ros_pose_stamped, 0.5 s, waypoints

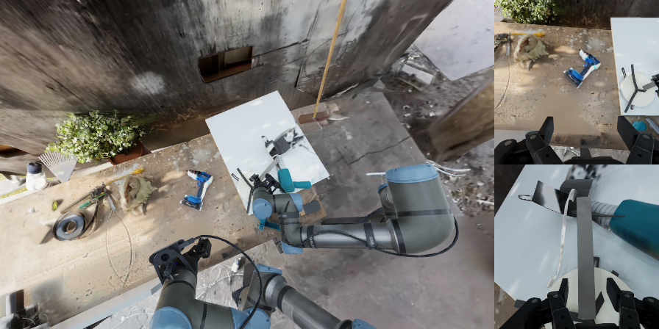R 509 78 107, 46 -32 -82, -86 -38 -34, 56. L 374 445 424, 45 -1 -89, -1 -100 1, 88. Camera 349 237 1093, 26 -13 -96, -45 -89 -1
right_pose: {position: {x: 0.5087, y: 0.0784, z: 0.1067}, orientation: {x: -0.776, y: 0.557, z: -0.296, w: 0.005}}
right_gripper: {position: 0.0563}
left_pose: {position: {x: 0.3736, y: 0.4448, z: 0.4237}, orientation: {x: 0.972, y: -0.005, z: 0.234, w: 0.006}}
left_gripper: {position: 0.0876}

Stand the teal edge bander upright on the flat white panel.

right_pose: {position: {x: 0.5211, y: 0.0693, z: 0.0834}, orientation: {x: -0.776, y: 0.556, z: -0.296, w: 0.004}}
right_gripper: {position: 0.0565}
